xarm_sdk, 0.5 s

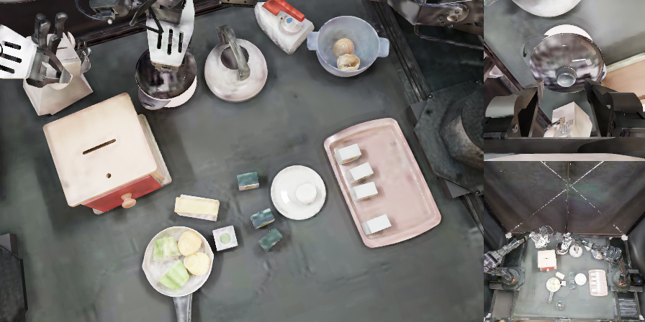R 285 20 119, 12 30 -95, -94 34 -1, 49. L 263 188 183, 13 -42 -90, 64 73 -25, 35. Camera -94 -8 709, 25 -6 -97, -30 -95 -2
right.set_servo_cartesian([285.2, 20.0, 119.0, -179.7, 18.7, -110.0])
right.set_gripper_position(654)
left.set_servo_cartesian([263.0, 188.1, 183.4, -164.4, 21.2, 144.7])
left.set_gripper_position(467)

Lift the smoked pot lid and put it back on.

right.set_servo_cartesian([288.4, 26.3, 108.5, -179.7, 19.1, -110.0])
right.set_gripper_position(665)
left.set_servo_cartesian([263.2, 188.3, 181.7, -164.5, 21.0, 144.6])
left.set_gripper_position(324)
